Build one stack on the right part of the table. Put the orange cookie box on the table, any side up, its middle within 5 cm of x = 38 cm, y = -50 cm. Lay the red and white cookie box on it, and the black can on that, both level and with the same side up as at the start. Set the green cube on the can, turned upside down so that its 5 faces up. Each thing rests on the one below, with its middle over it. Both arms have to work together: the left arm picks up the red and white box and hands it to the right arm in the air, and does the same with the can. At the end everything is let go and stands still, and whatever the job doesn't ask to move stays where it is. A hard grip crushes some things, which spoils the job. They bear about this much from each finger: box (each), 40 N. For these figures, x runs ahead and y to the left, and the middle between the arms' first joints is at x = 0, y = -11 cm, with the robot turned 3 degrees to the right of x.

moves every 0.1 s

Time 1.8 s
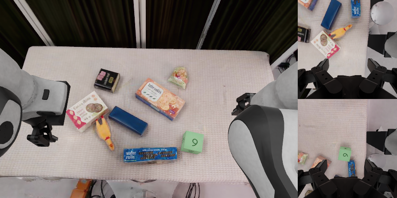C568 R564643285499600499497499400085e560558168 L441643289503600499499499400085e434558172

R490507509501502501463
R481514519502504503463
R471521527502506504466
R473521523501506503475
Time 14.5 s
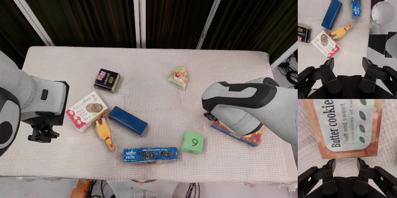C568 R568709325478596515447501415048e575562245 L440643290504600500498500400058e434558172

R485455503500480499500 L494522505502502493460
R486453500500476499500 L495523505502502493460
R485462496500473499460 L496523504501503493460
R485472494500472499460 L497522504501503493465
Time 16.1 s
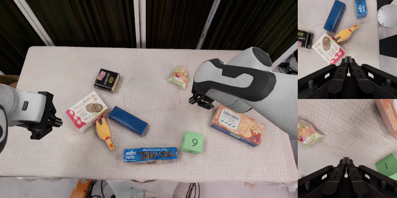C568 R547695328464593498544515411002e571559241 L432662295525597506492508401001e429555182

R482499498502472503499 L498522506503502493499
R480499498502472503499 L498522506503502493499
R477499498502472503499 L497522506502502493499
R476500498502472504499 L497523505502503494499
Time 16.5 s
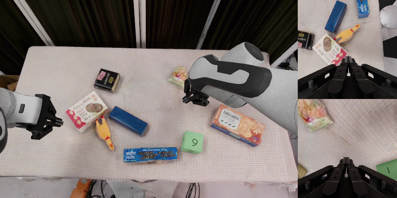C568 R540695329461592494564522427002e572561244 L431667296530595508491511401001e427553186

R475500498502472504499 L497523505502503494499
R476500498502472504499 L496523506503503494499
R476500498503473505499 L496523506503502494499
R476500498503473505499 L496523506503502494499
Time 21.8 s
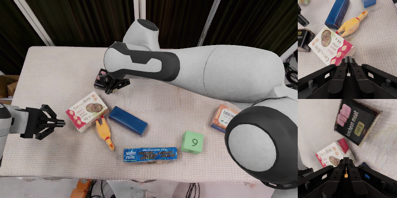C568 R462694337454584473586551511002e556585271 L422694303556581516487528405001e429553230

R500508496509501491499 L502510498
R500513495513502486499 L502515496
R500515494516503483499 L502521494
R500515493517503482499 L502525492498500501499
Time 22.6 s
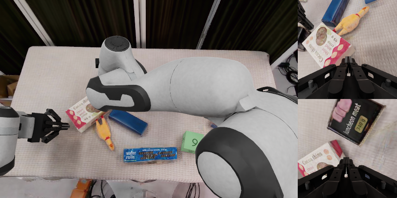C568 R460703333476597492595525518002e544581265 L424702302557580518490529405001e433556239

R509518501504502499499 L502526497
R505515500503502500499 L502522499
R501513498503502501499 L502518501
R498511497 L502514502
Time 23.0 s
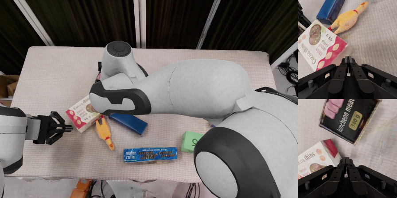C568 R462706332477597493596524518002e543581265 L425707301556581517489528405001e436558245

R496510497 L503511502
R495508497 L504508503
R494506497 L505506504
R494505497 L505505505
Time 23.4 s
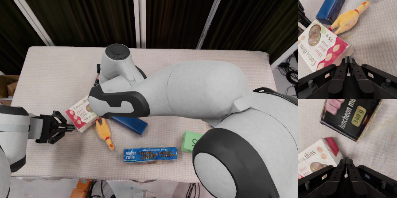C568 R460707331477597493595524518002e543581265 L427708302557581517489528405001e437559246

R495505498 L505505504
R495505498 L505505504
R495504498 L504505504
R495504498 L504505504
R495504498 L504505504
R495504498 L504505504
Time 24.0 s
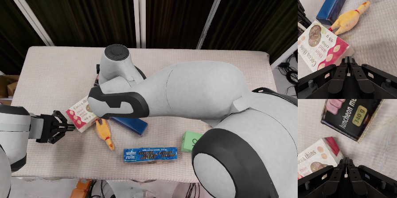C568 R460707331477597494596524517002e542581265 L427708303557581517489528405001e437559246

R495504498 L504505504
R496504497 L503505503
R496504496 L503504503
R496503495 L503504503
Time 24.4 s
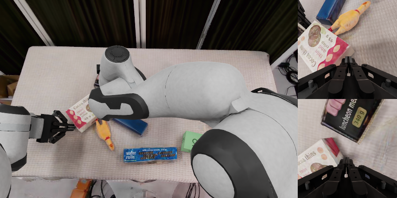C568 R460707331476597496596524517002e542581265 L427708303557581517489528405001e437559246

R496503495 L503504503
R496503495 L503504503
R496503495 L503504503
R496503495 L503504503
R496503495 L503504503
R496503495 L503504503
R496503495 L503504503
R496502495 L503502503
R496500495 L503501503
R497497495497506499499 L503498502495495499499
R498494495495512498499 L504495501491490498499
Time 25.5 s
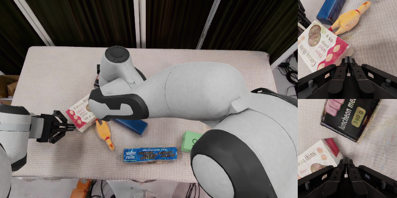C568 R460707331477597496596524514002e542580265 L427708303557581517491527404001e437559246

R498490494493518497499 L504490501486484496499
R499486494491522497499 L504486500483481495499
R499480493490524497499 L505480499482480494499
R500476494489525496499 L505475499482480493499
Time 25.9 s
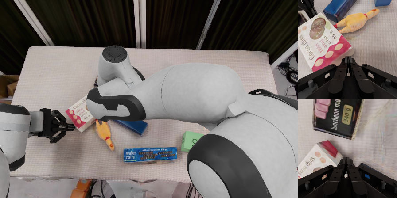C568 R460706331479598496597521492002e540579263 L427707302557581515510511401001e436558245

R500473495489526496499 L506471499482479493499
R500472495489526496499 L506469499482479492499
R499472496489526496499 L507468498482479492499
R499473496489526497499 L508469496481479492499
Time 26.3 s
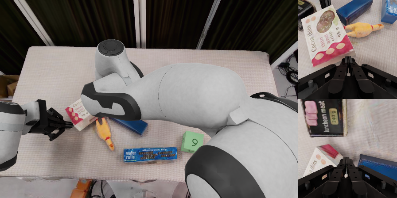C568 R461700330482598493593515465002e539576260 L427702303558580513531493405001e434556240

R498474496489527497499 L508471496481479492499
R497475496489527497499 L509472495481479492499
R497477496489527496499 L508475495481479493499
R495478497489526496499 L507477495480479493499
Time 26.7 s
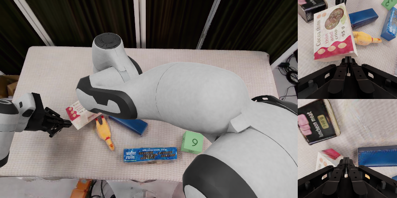C568 R461696329484598491580507441002e537574257 L427696303560579511550474417001e432554235

R494479498489526496499 L506479496480479493499
R494479499489526496499 L505480496480479493499
R494481500490526496499 L504482497480480494499
R494482500490526496499 L503484497480480494499
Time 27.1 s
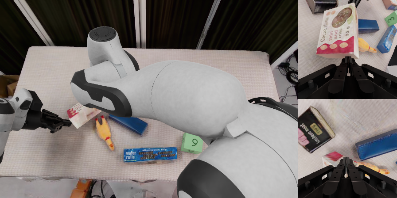C568 R461692330487599488562499421002e535574256 L428693303562578509564456437001e430553233

R495484499490527496499 L502485497479480494499
R495486498490527496499 L501487496479480494499
R494488497490527496499 L501489496479480495499
R494489496490526496499 L500491496479480495499
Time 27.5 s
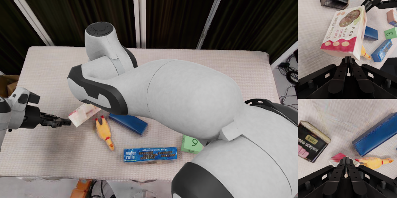C568 R462691330490599486538491408002e534574255 L429691303564576508572443461001e430553232

R493491496490526496499 L500492495478481495499
R492493496490526496499 L500493495478481495499
R491494496490527496499 L500495496477481496499
R491496496490527496499 L500498496477481496499
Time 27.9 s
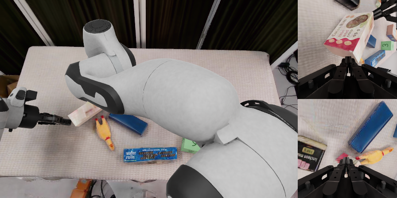C568 R463690330493598484512485402002e532575255 L429690303567574507574434488001e430554233

R490498496490527496499 L500500496476481496499
R490500496491526496499 L500501496476481496499
R489499497492519498499 L499501497482487497499
R489497497493511500499 L499500498489492498499
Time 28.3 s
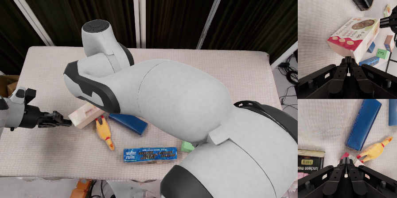C568 R463691329495598482488481403002e530576255 L429691302568573504572432513001e431554235

R489496498494505502499 L499498498494496499499
R490494498495503502499 L500497499496498499499
R491494499495502503499 L500496499497499499499
R491494498495501503499 L501496499
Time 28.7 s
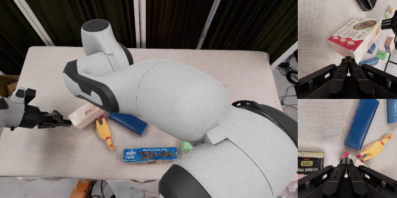C568 R463691329494598480484480403002e530576255 L429692302568573503572432517001e431555236

R491495498496501503499 L501496499
R492497498497500502499 L501497498
R494499497498499502499 L502497499
R495500497 L502498500
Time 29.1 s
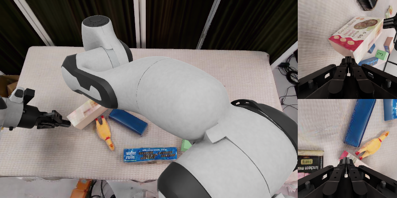C568 R461690330493597478483477404002e530577256 L428691302568573502572433518001e431555236

R497501497 L503498501
R497501496 L503498501
R498501496 L503498501
R498500496 L503498501
R498500496 L503498501
R498500496 L503498501
R498500496 L503498501
R498500496 L503498501
R499500495 L503498502
R499503495 L503501502
R499506495 L503503501
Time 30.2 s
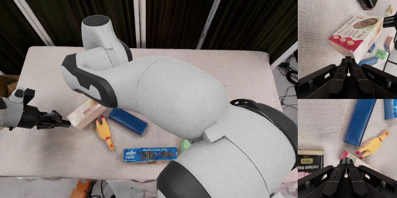C568 R461690330492597478483477404002e529577256 L428691301568573502572433518001e431555237

R499508495 L503506502
R499510496 L503508502
R500508497 L502507503
R500506499 L501506503
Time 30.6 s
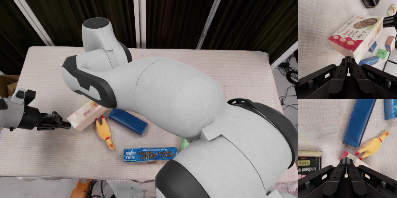C568 R461692329493597477483476405002e529578257 L428693300568573500572433519001e432555238

R504503503 L499503502503500499499
R507502506 L496501499503500499499
R512500510 L492499495504500499499
R517498514 L487497491504500499499
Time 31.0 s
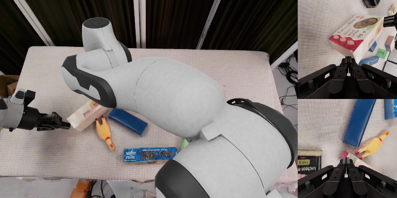C568 R460692329492597476483475405002e529578257 L428693300569573500571433520001e432555238

R529489520501498502499 L487498492509503501499
R540482524502498503499 L489499493513506503499
R546477526502499503499 L492500493516508504499
R554475518503499507499 L494503492518509507499
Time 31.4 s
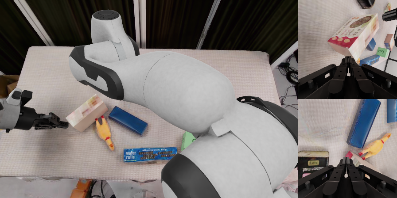C568 R465689335488596476485475404002e532577258 L426691300569573503572432510001e431555236

R559475508504499511499 L494506491520510508499
R555479499504499511499 L496506491518508508499
R559483490506499513499 L498506491518509508499
R559485484507499515499 L499506492519509509499
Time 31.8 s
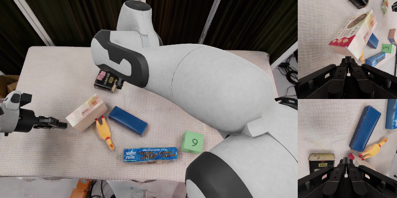C568 R476682337475594476488473404002e540571255 L425692300565575508576435494001e429553232

R556488481508499514499 L499507493518509509499
R560488479509500514499 L499507494518509509499
R562488478509500514499 L499507494519509510499
R559489478509500513499 L499507494518508509499
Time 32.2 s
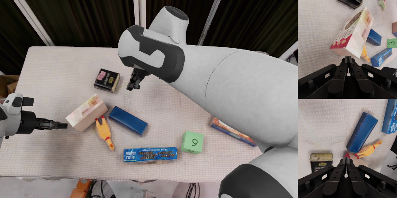C568 R487678334457588479493474404002e549564249 L425692300562578513578442477001e428552228

R562489477510500513540 L499507494518509510499
R563490477511501514540 L499507493518509510499
R559492477510501512540 L498506493517508510499
R561492476510501512540 L498506493517509511499
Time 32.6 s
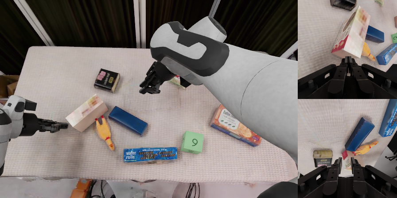C568 R499674331441580485497480402026e555559242 L426693300558579519579451462001e427552224

R561491473509501513540 L498506493518510512499
R557491473508501512540 L498506493516509512499
R559491472508501512540 L498507492516509512499
R560491471508501513537 L497507491516510513499
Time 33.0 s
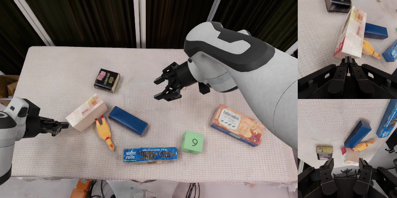C568 R511670328429569491498485401061e560556237 L426693301554580525578464449001e426551221

R555492472508501512528 L497507491515509512499
R556493471508502513519 L497507490515510513540
R554494471508502512511 L497507490514510513540
R550495471507502511500 L497506489513509513540
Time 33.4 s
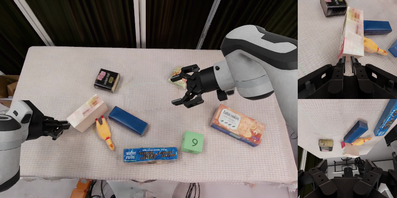C568 R524666324418557496499492400085e564555234 L426694302550581531575477437018e425551219

R539498474505501507500 L497506489510507511540
R533499476504501506500 L497505489509506510540
R528500477504501505500 L496505489508505510540
R526501477504501504500 L495506489507505510540
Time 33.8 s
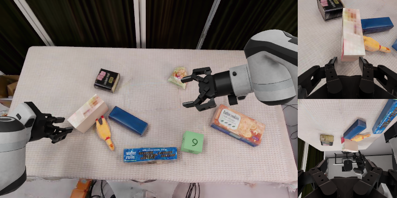C568 R531663322413549499499496400085e567555233 L427694302548581534572487431053e425551218

R526503478503502503500 L494506488506504510537
R524504478502502503500 L494506488505503509528
R522505479502502502500 L494506487504503508519
R521506479502502502500 L494506487504503508510
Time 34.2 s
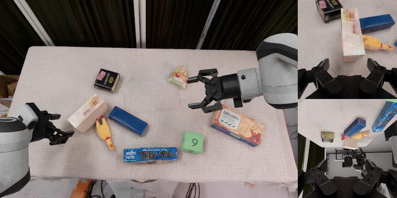C568 R535661321410544501499498400085e569555233 L427694302546581536570492429084e425551218

R520506480 L494506487504503508500
R520506480501501501500 L494506487504502508500
R517507481 L494506487503502508500
R515508482 L494506487502501507500
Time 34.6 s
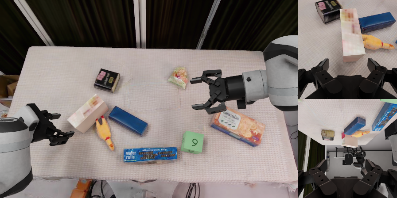C568 R538660320409541502498500400085e570555232 L427694302545581537568496427085e425551218

R512510483 L494506487501501506500
R511510483 L494505487501500506500
R510509484 L494505486501500506500
R508507487 L494505488501500505500
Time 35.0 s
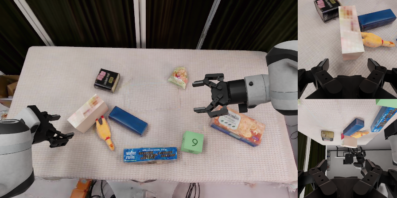C568 R540662317409540503497500400085e570555232 L426695300543582537568498427085e425551217

R505503491 L496503491501500503500
R502500495 L496501496
L497499500
L497499502
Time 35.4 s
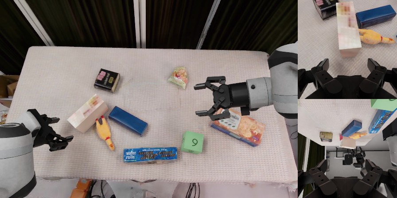C568 R541662315409542502498500400085e570555231 L426696299541583538568500426085e424551216

R499501502 L498500502
R499503502 L498500501
R498503502 L498500501
R498503501 L498500501
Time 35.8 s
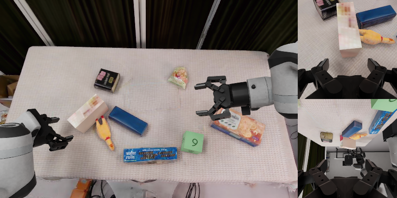C568 R541662315410543502498501400085e570554230 L426695299541583538568500427085e424551215

R498502501 L498500501
R499502501
R499501502
R500501502
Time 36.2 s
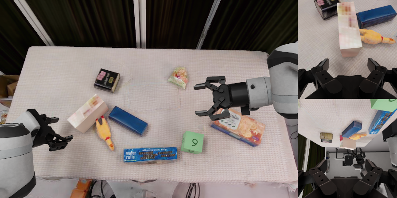C568 R541663315410543502498500400085e570554230 L425695299541583538568500427085e424551215

hold
hold
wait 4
R500500502
R500499502
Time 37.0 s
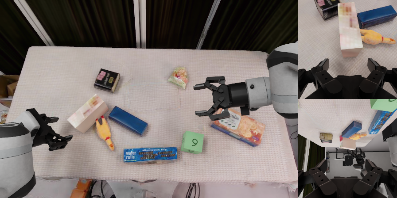C568 R540663315410543502497499400085e570554230 L425695299541583539568500427085e424551215

hold
hold
hold
hold
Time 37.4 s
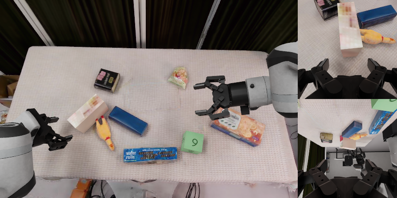C568 R540663316410543502498500400085e570555231 L425695299541583538568500427085e424551216

hold
hold
hold
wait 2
L505500497499493500500
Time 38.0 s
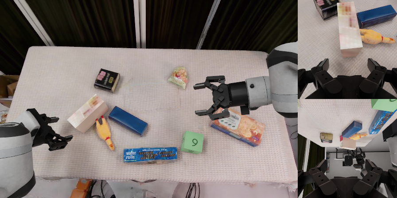C568 R540663316410543502498500400085e570555231 L425695299541583538568500427085e424551216

R500500499 L509500495499487500500
L519503506499488500500
L528505516499493501500
L524505514500498503500
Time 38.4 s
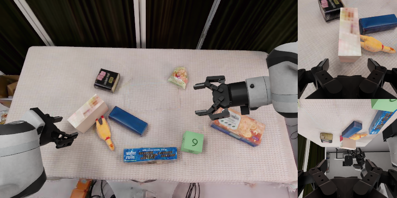C568 R540663316410543502498500400085e570555231 L431695301541581542575496434085e426551218

L518507517500499504500
R500500498500501501500 L514508518500499505500
R500500498 L511508515500500504500
R499500498 L510507513500500504500
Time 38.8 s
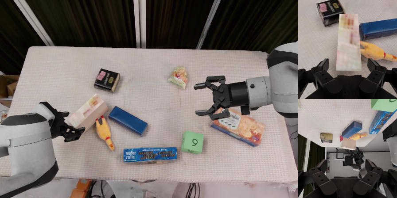C568 R541663316410543502497499400085e570555231 L435696306539582541575497434085e430551223

R499499497 L507506508500500503500
R498499497 L505505504
R498499498 L503503501501500502461
R499498499 L503502500501500502461
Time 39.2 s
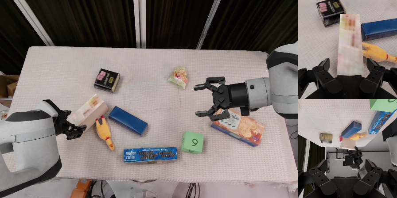C568 R541664315410543502497499400085e570555231 L436697308538583541575498434077e433552226

R499497500 L504501500501500501464
R499497500 L504501500501500501474
R499497500 L503501500501500501483
R499498499 L502501499500500502492
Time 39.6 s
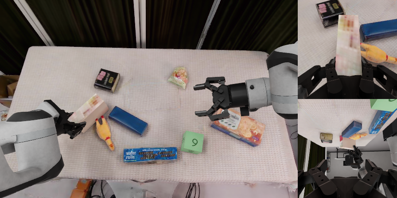C568 R540663315409542503497499400085e570555231 L437697308538582542575498434046e433552226

R500498499
R500498499
L499501499
L499501499
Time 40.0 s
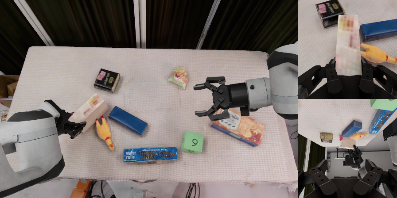C568 R540663315409542503497499400085e570554230 L437697308538582542575499434046e433552226

L499501499
L499501499
L499501499
L502487499500501501500
L505472500500502500500
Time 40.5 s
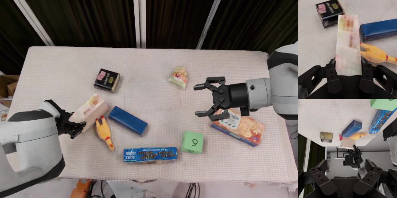C568 R540663315409542503497500400085e570554230 L437697308537583541575499434046e432551225

L506467500
L514458500500505497500
L521452498501507495500
L522454496502507494500
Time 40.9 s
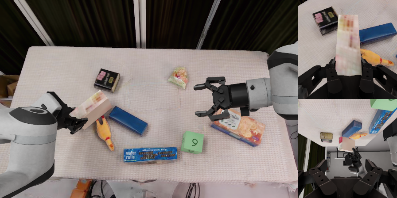C568 R540663315409542503497500400085e570554230 L441689310540584537569498428046e428551218

L528456496503509493500
L534459496503511492500
L533467495501511492500
L537474496501513491500
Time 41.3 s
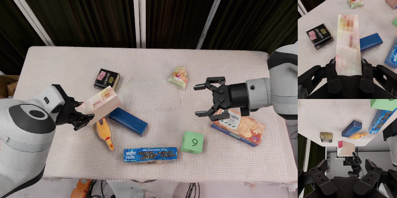C568 R540663315409542503497500400085e570554230 L450679311548581534561497421046e424551209

L540480498501515490500
L533485499501513492500
L536488503502515492500
L538491505503516492500
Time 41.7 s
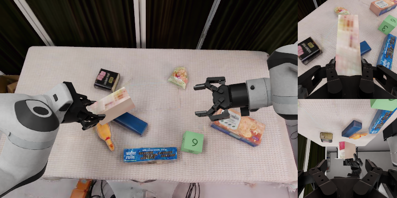C568 R540663315409542503497500400085e570554230 L462676310559576527548493413046e424551209

L531494506502514492500
L533497508503515492500
L536498510503516491500
L529497510503513492500
